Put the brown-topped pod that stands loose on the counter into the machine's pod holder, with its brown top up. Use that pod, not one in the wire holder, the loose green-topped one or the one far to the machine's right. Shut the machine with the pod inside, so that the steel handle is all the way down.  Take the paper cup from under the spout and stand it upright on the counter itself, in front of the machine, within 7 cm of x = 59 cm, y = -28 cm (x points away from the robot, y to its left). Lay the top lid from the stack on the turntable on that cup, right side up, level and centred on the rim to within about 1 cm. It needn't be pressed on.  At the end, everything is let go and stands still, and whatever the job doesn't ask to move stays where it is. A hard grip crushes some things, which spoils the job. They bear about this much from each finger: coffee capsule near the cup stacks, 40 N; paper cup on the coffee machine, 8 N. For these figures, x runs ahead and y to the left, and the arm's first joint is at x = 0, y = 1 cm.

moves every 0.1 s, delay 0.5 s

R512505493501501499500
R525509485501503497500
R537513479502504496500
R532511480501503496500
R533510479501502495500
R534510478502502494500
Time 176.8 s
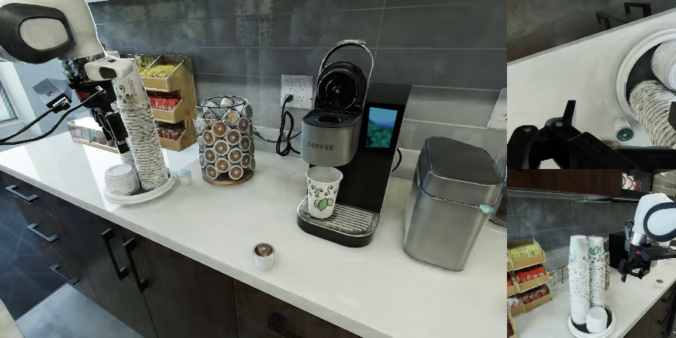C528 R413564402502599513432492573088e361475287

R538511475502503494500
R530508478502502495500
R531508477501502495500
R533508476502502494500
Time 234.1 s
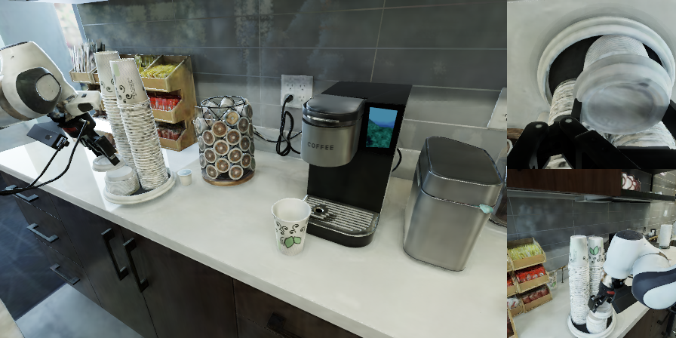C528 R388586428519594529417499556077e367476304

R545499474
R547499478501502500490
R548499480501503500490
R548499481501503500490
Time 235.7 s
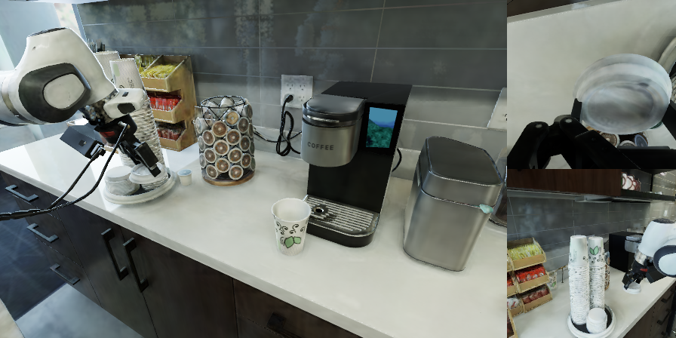C528 R430581402522594525424500566077e366475289

R540502495
R542502495500502500490
R544502495500502500490
R550501493500503500490
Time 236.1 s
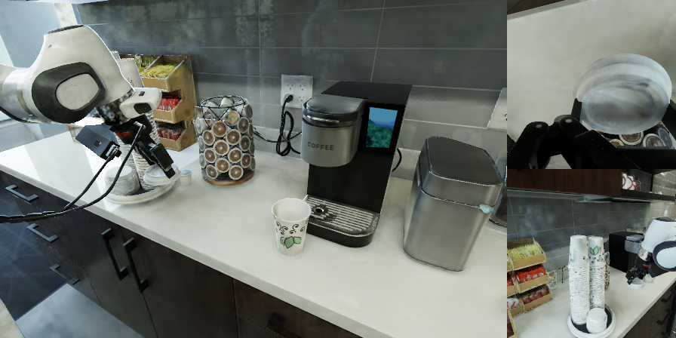C528 R441580398523594525427500568077e368475291

R541502494
R542503493
R544503493499502500490
R550502491500503500490
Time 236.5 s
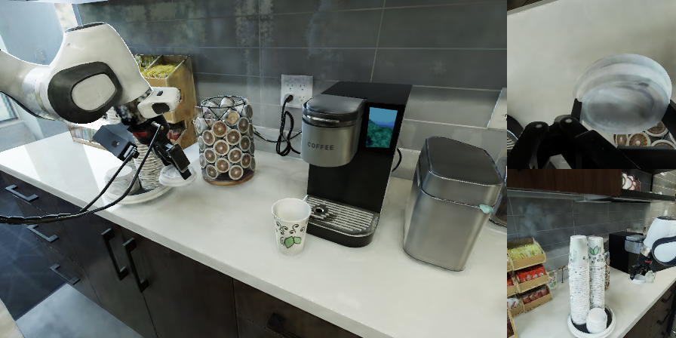C528 R452579396524594524430500571077e371475293

R541502493
R542503492499502501490
R544503492499502501490
R550502490499503501490
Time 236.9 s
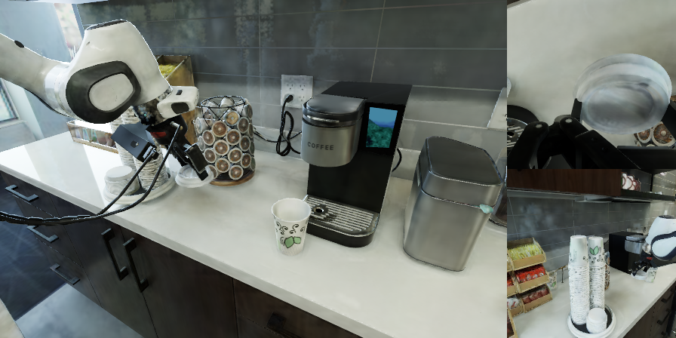C528 R463579393525594524432500573077e375475296

R542502493
R544503492499502500490
R545503492500502500490
R548503491500502500490
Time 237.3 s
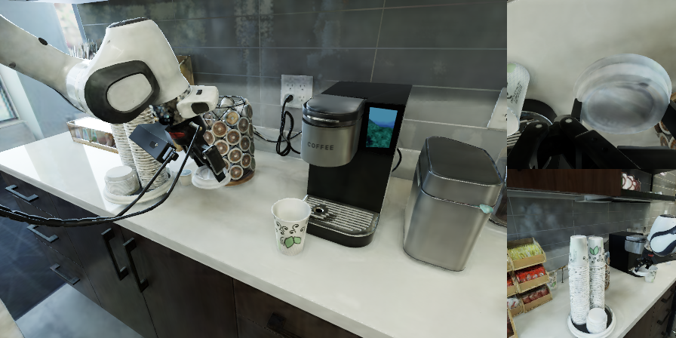C528 R474578390526594523435500576077e378476299

R542503492
R539504493499502500490
R534504494
R532504495
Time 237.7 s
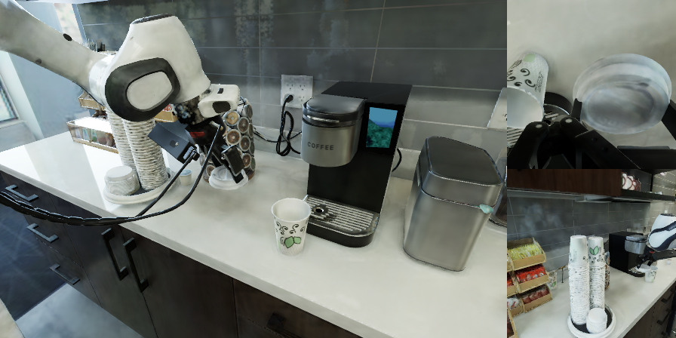C528 R485577387527594522438500578077e382477303

R529504495500501501490
R526504495
R523504496
R520504496
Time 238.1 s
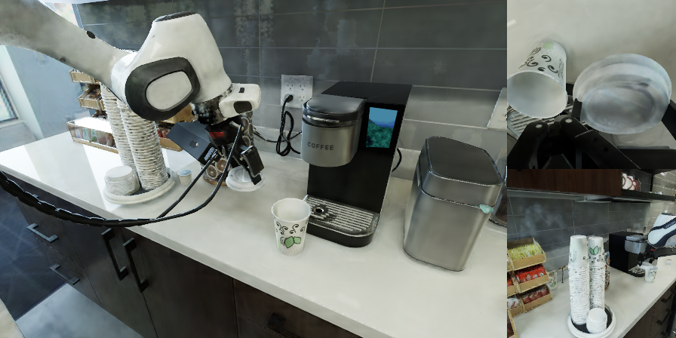C528 R495577384528594521440500580077e387479306

R519504496500500500490
R519504496
R519504495
R516504496
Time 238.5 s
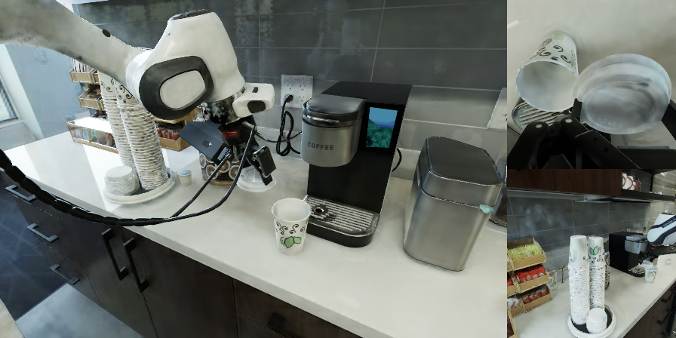C528 R501577383528594520442500581077e389480308

R513505496
R510505497
R509505497
R508505497
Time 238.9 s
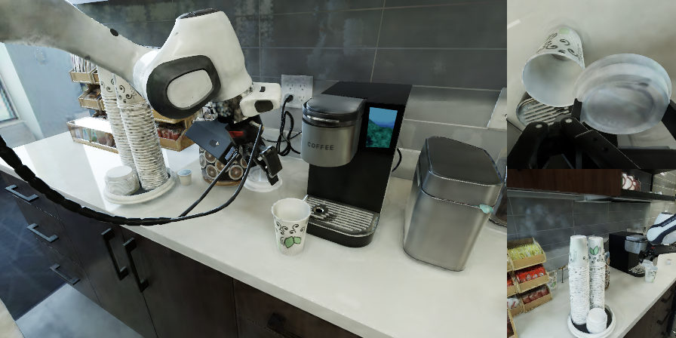C528 R504576383528594520442500582077e391481309

R508505497
R507504498
R505503499
R503502501
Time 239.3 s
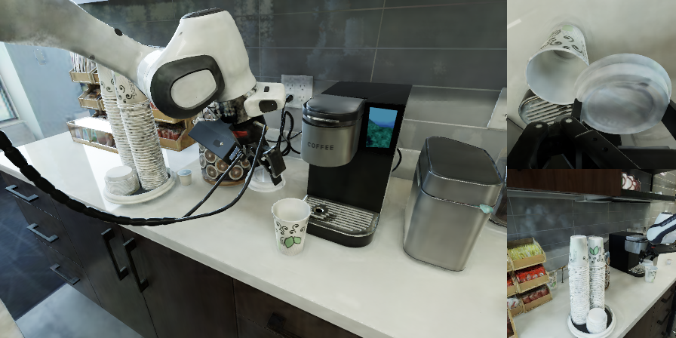C528 R506576382528594520442500582077e392481310

hold
R499499502
R498499501
hold
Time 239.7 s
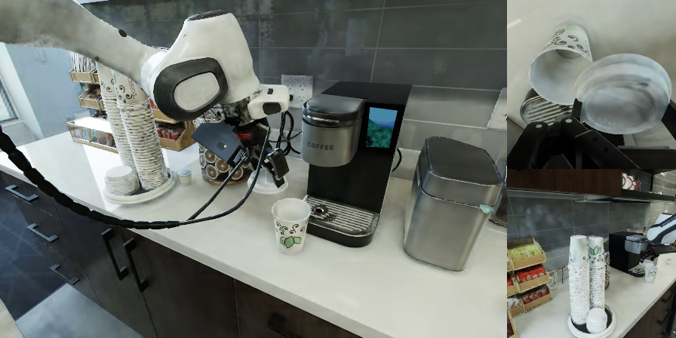C528 R507577381528594520442500581077e393481311

hold
hold
hold
hold
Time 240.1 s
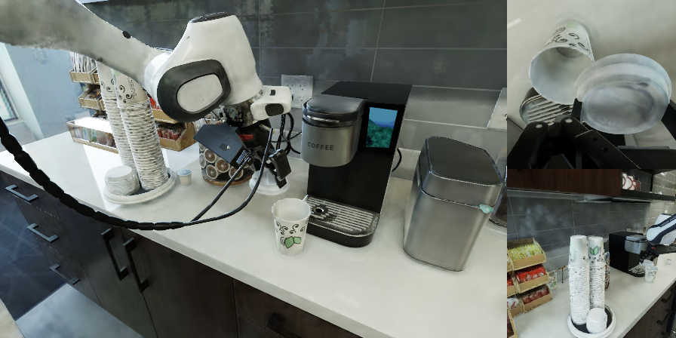C528 R508578382528594520442500581077e394482311

hold
hold
hold
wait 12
R512501490
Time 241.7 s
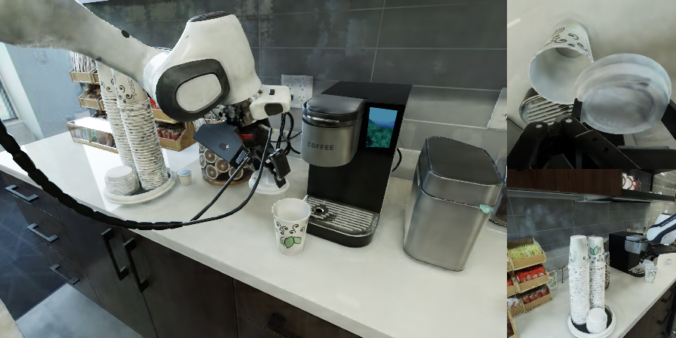C528 R508578382528594520442500581077e393482311

R523503480
R524503480
R530505477
R532506480
R533507482
R527506489
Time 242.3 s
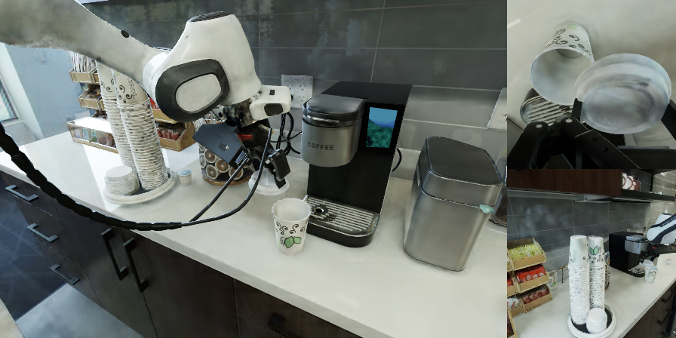C528 R508578381528594520442499581077e393482311

R520509496
R514512502
R511515504
R510517504
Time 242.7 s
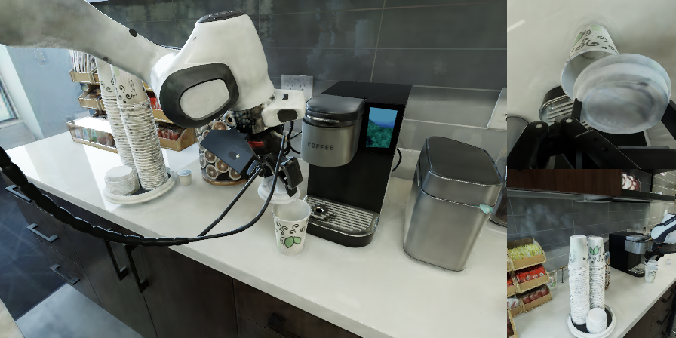C528 R514578373528594521443499582077e395482309

R511513504
R511512504
R512511505
R512511505
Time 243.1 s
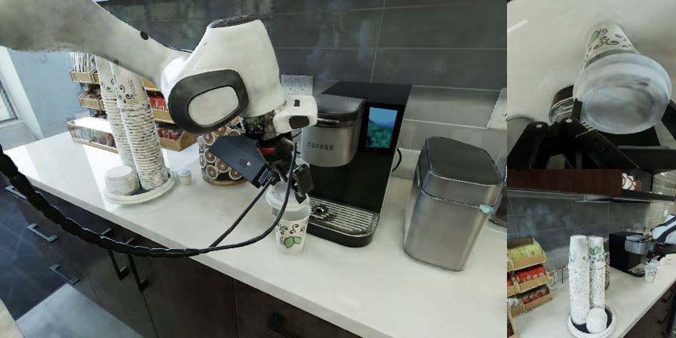C528 R517580370528594520443499582077e397483310

R512512504
R511513504
R511513504
R510510504
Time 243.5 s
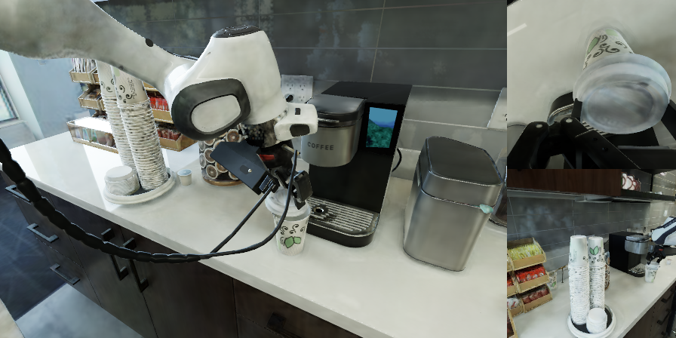C528 R517583370526595520443499582077e398484311

R509508504
R509505503
R509504503
R509504503
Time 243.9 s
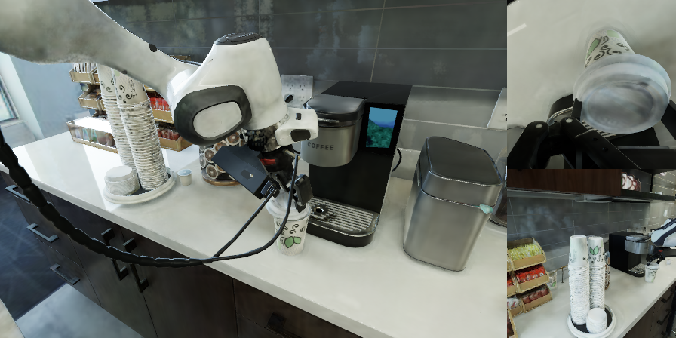C528 R517586370526595520443499582077e399484312

R509504503
R508504502
R506503502
R505501501
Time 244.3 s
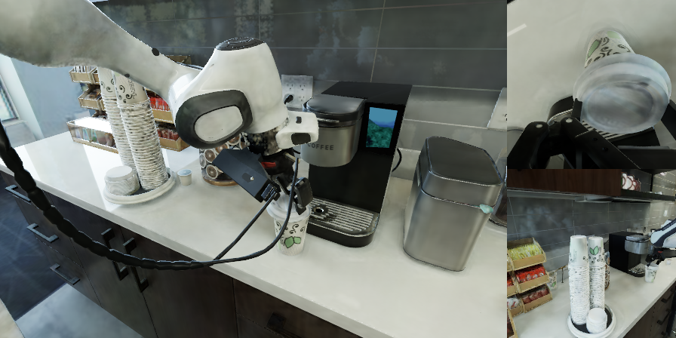C528 R518587370526595520443499582077e400485313

R504499501
R502499501
hold
hold
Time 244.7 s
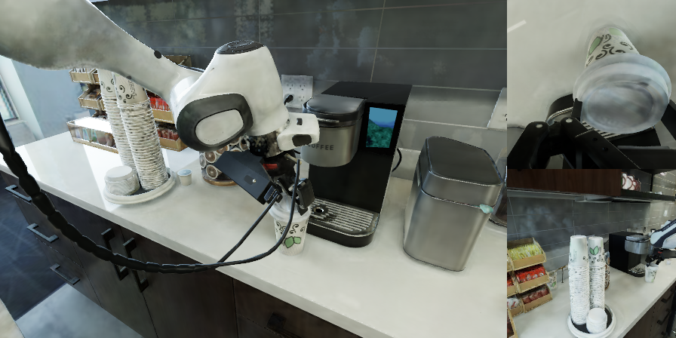C528 R519588370527594520442499581077e401485313

hold
R499500499499501500514
R499500499499501500512
R499500499499501500512
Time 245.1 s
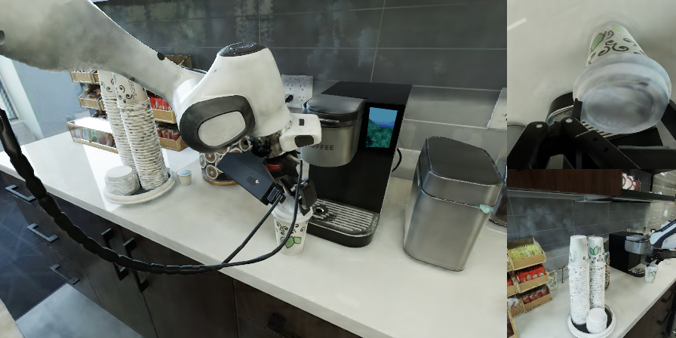C528 R520588371528594520442500581077e401486314

hold
hold
hold
hold
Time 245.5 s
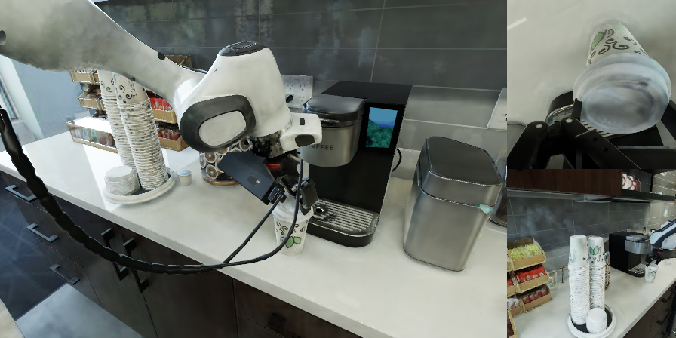C528 R520588371528594520442500581081e401486314

hold
hold
hold
hold
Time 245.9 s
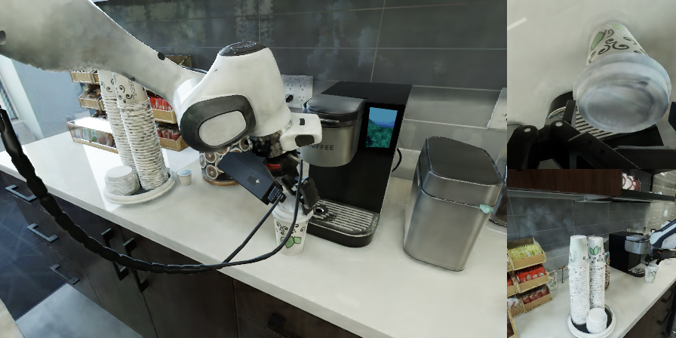C528 R520588371528594520442500581089e401486314

R497489498
R496479498
R490467494
R483459490
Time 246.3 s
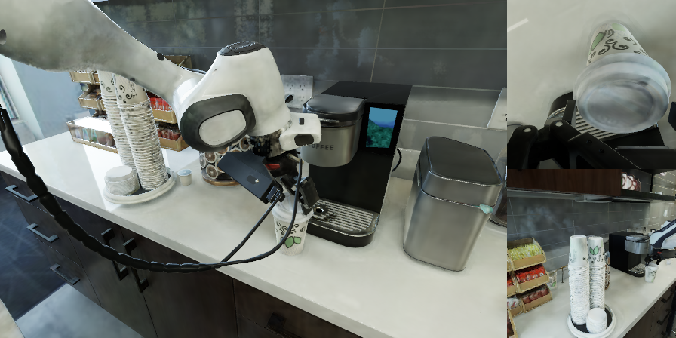C528 R520588371528594520442500582089e401486314

R474454484
R467453480
R470467483
R475481488
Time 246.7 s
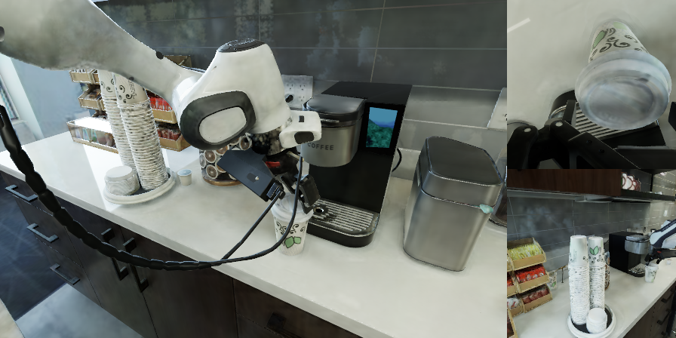C528 R520586371529594519442501582089e400485313

R482493493
R487501496
R492502498
R496500500
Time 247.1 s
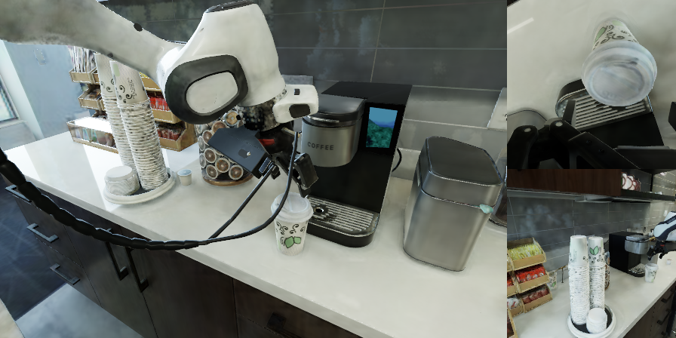C528 R517574367529594518443502582089e395482308

R500497500
R501497501
R502497501
R502499500
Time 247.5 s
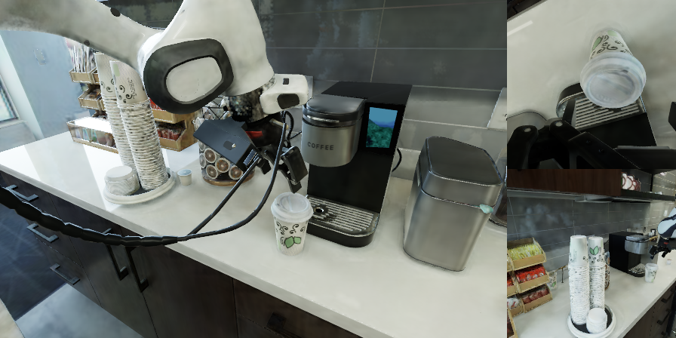C528 R512571365528594519443501582089e390479304

hold
hold
hold
hold
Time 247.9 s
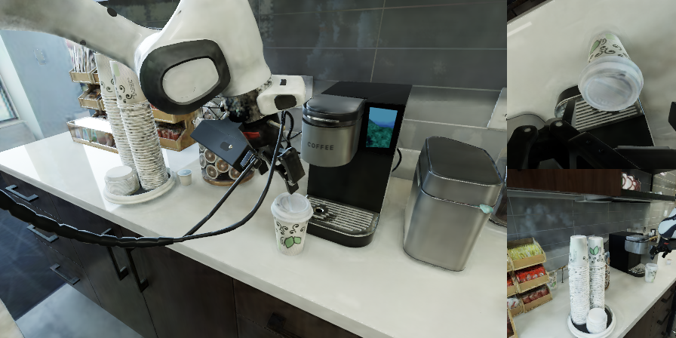C528 R511571365528594519442500582089e390479304

hold
hold
hold
hold
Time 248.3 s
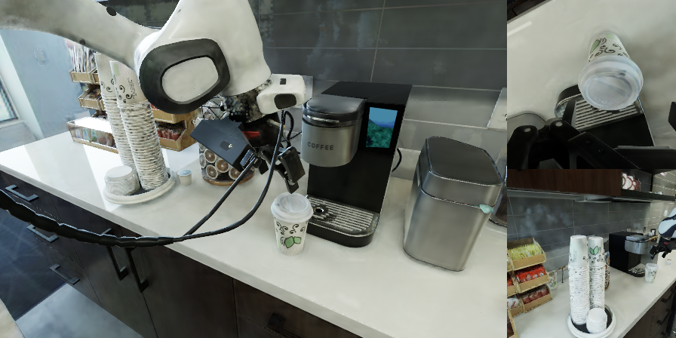C528 R511570365528594519442500582089e390479304

hold
hold
hold
hold
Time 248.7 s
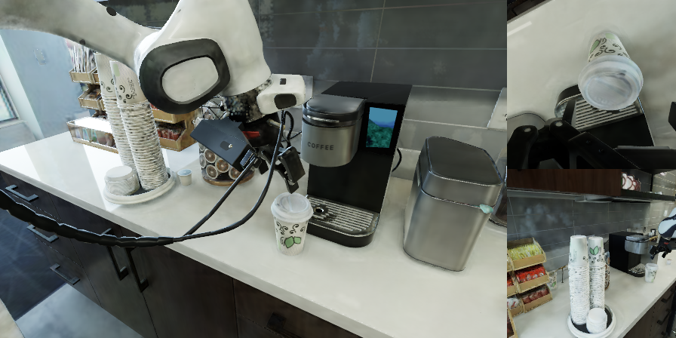C528 R511570365528594519442500582089e390479304

hold
hold
hold
hold
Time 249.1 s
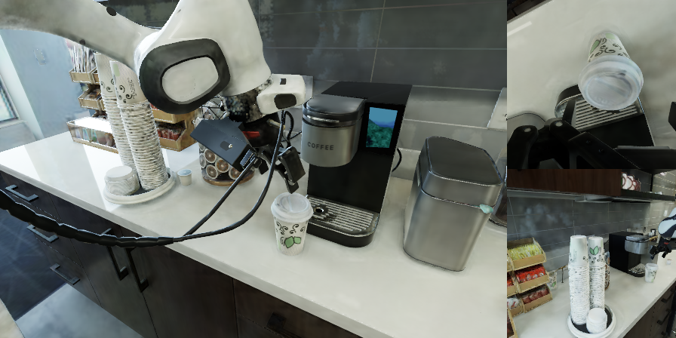C528 R511570365528594519442500582089e390479304

done
